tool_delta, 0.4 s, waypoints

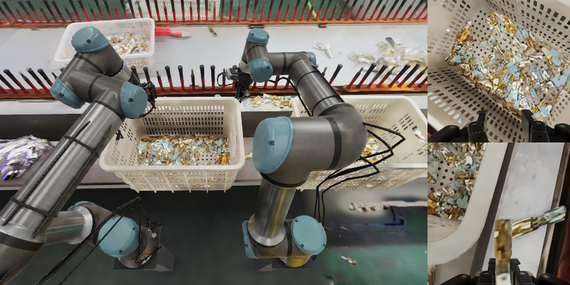R 111 744 743, -14 99 1, -27 -4 96, 19. L -243 606 554, 20 97 14, -80 25 -54, 45. Camera 977, 0 83 56, 100 0 0

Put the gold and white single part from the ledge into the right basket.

R497499492499500501481 L500500500500500500499
